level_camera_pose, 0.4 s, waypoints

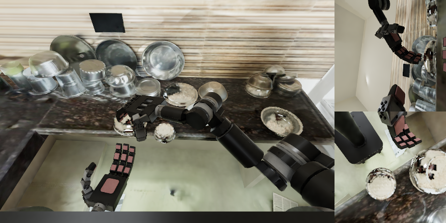R -122 585 400, -75 53 -39, -6 53 85, 117, tips -36 84 168, 67 210 227, 66 238 202, 62 256 169. L -278 645 293, -65 -16 74, -75 4 -66, 117, tips -32 -93 163, 56 -219 212, 51 -244 186, 47 -261 153. Base. Camera 685, 0 75 66, 100 1 0
R469646350425553461494553585117t500500500i500500500m500500500r500500500 L430661323435484574425504434117t500500500i500500500m500500500r500500500 B500500500

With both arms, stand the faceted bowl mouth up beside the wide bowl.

R469650350425553461493553584117m499500500r499500500 L431661328435484574425504434117
